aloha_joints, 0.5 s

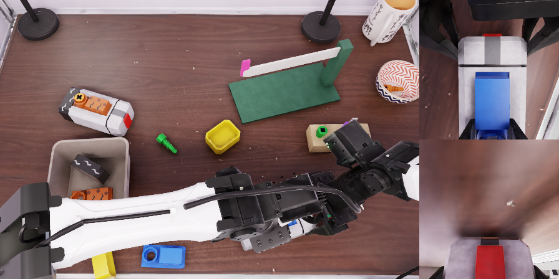R joints 32 88 39 -33 -32 104, 158 -194 37, -19 50 -84, -93 -36 0, 75. L joints -76 132 113 -49 -2 -4, 134 -120 78, 12 -35 -93, -95 -31 0, 30. Camera 3 0 723, 43 0 -90, 0 -100 0
[-1.331, 2.309, 1.974, -0.853, -0.031, -0.063, 0.31, 0.566, 1.530, 0.675, -0.578, -0.565, 1.808, 0.79]

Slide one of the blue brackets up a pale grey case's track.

[-1.333, 2.313, 1.974, -0.827, -0.033, -0.063, 0.73, 0.568, 1.536, 0.681, -0.583, -0.567, 1.801, 1.00]
